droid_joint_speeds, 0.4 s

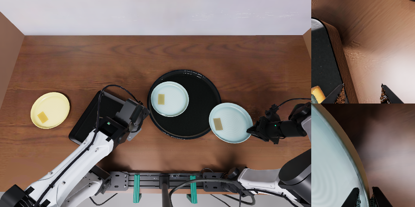R joints -43 94 53 -60 -19 -15, 199 -358 73, 10 36 -93, -48 -80 -37, 7. L joints -31 71 40 -41 -11 16, 227 149 99, 35 1 -94, -66 -71 -25, 31. Camera 63 32 797, 34 1 -94, 1 -100 -1

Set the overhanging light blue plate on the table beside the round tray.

[-0.23, 0.36, 0.35, -0.07, -0.03, -0.29, 1.00, -0.51, 0.44, 0.36, -0.03, -0.23, 0.16, 0.59]
